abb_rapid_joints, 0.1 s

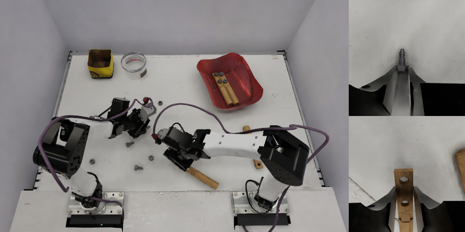R joints 63 96 55 -29 2 12, 137 -18 52, 15 29 -94, 83 -56 -4, 26. L joints -17 94 36 6 26 33, 307 150 22, 39 -57 -72, -82 -57 0, 20. Camera -164 18 978, 49 0 -87, -1 -100 0
T_ROB_R: MoveAbsJ [62.8,95.8,55.1,-29.5,1.5,12.2], vmax, fine, tool0;
T_ROB_R: g_MoveTo 26.3;
T_ROB_L: MoveAbsJ [-17.5,94.4,36.5,6.3,25.6,32.8], vmax, fine, tool0;
T_ROB_L: g_MoveTo 20.3;

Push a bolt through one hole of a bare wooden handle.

T_ROB_R: MoveAbsJ [56.5,89.5,51.3,-23.7,-10.0,17.0], vmax, fine, tool0;
T_ROB_R: g_MoveTo 0.0;
T_ROB_L: g_MoveTo 0.0;
